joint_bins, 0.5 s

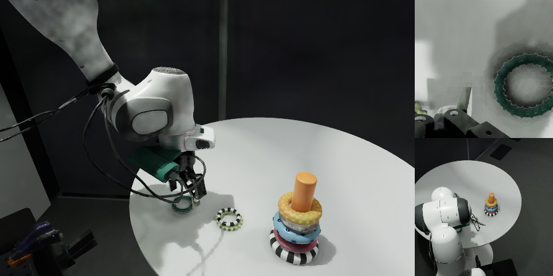R joints 2 21 -8 -136 5 158 -10, 499 -61 31, 0 -1 -100, -2 100 -1, 88. Camera 193 -489 500, 60 64 -48, 72 -69 -3

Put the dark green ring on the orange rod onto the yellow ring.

128 132 129 128 129 132 128 255
